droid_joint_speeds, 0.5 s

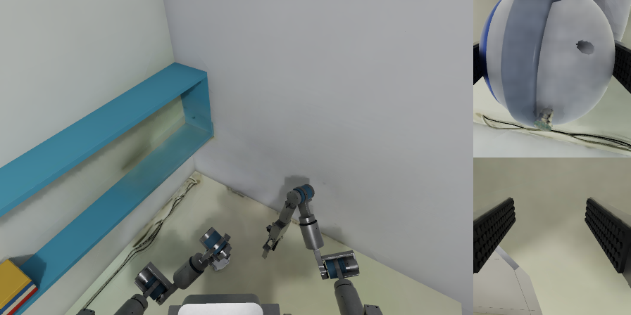R joints 154 -82 -110 -71 49 134 -10, 401 -185 163, -20 20 -96, 67 -68 -29, 59. L joints 35 107 132 83 -3 -121 -99, 436 59 128, 42 14 -90, -76 59 -27, 88. Camera -64 -27 1299, 69 -1 -73, -2 -100 0

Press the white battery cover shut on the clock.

[0.00, 0.00, 0.00, 0.00, 0.00, 0.00, 0.00, 0.35, 0.00, 0.01, -0.01, 0.00, 0.00, 0.00, 0.00, 0.00]
